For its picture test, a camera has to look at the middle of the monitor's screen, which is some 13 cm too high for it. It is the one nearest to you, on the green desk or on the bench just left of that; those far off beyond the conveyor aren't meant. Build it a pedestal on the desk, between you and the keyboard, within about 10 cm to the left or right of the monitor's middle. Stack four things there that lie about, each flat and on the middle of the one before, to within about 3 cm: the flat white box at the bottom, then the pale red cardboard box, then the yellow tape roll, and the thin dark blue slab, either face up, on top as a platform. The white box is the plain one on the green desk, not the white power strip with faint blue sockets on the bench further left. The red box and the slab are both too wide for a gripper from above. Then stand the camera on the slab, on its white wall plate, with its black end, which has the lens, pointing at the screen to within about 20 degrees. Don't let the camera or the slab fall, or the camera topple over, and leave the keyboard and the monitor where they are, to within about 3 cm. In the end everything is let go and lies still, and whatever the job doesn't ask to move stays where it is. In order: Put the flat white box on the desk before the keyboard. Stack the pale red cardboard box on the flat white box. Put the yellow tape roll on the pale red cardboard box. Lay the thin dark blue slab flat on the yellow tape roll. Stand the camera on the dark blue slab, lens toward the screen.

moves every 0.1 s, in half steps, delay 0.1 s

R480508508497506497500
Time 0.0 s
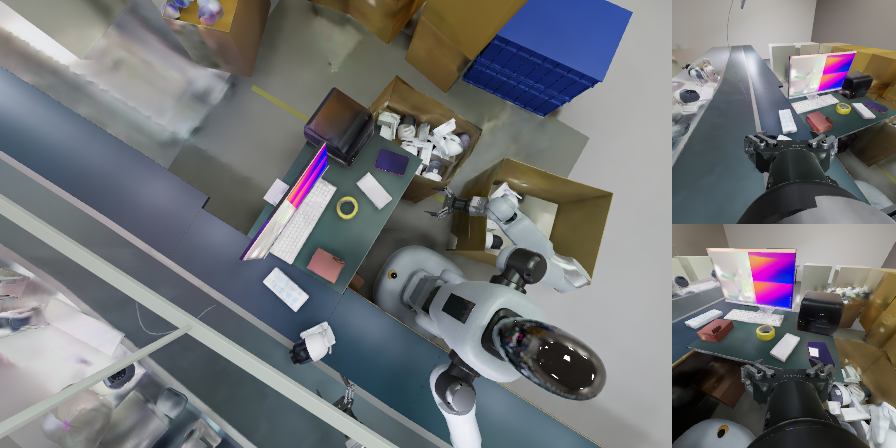C586 R600833304423560523528500596102e720790223 L494792129450560563579501562102e619761063

R462514515496510492500
R423522524495516490500e522486662
R397532532492524487500e528436774
R388564529486526477500e475446822
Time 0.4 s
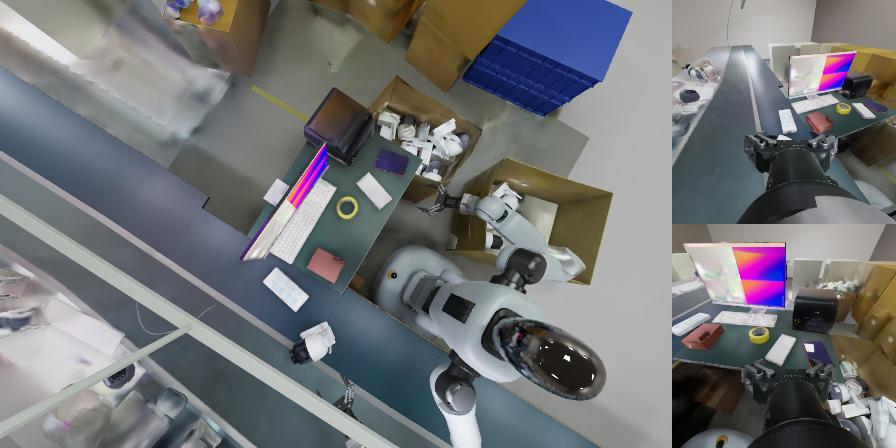C586 R591834309427562529538502592102e718793236 L494792129450560563579501562102e619761063

R380588535483532469500e399480822
R379606543482536463500e337522780
R382616555484540457500e294556717
R389616559488538458500e278574647
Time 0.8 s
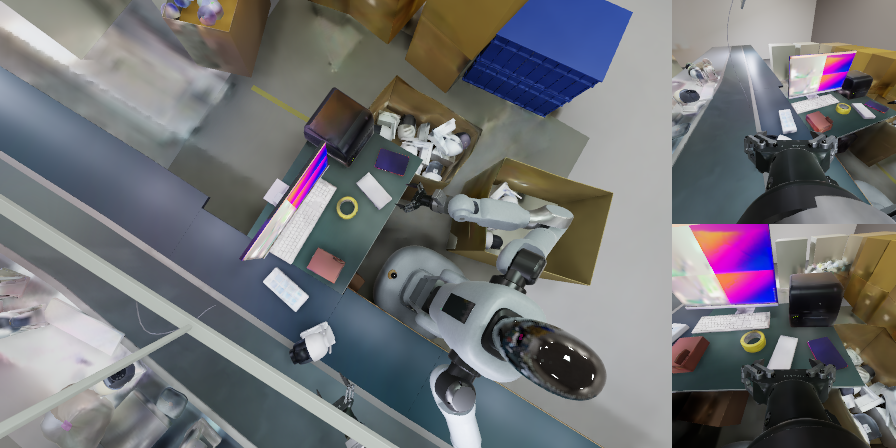C586 R571845313439572533554508584102e707793276 L494792129450560563579501562102e619761063

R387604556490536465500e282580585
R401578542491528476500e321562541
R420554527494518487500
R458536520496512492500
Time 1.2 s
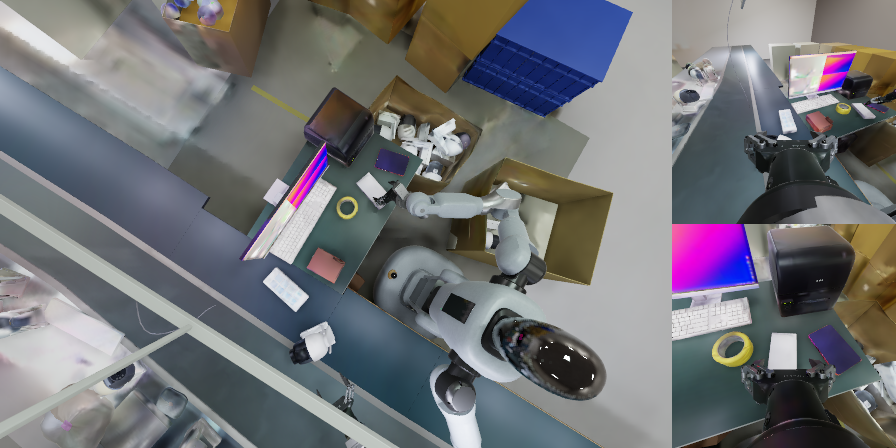C586 R553863322463585537572501569102e673805293 L494792129450560563579501562102e619761063

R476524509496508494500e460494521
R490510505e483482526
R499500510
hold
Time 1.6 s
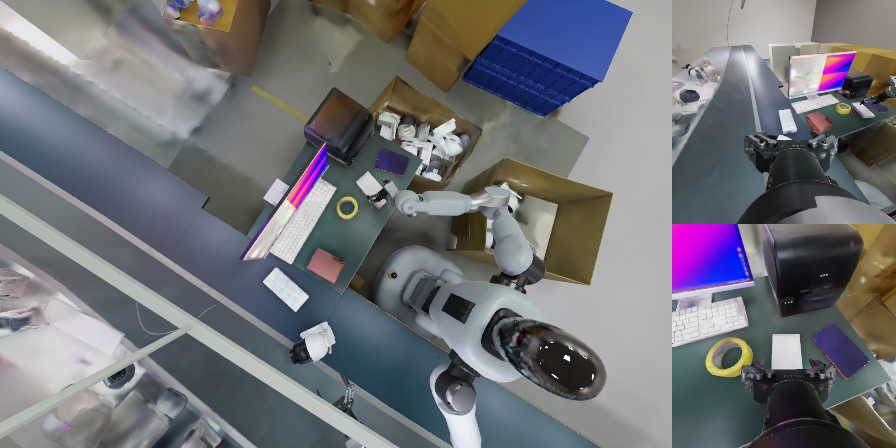C586 R548867323467587537575500566102e664806295 L494792129450560563579501562102e619761063

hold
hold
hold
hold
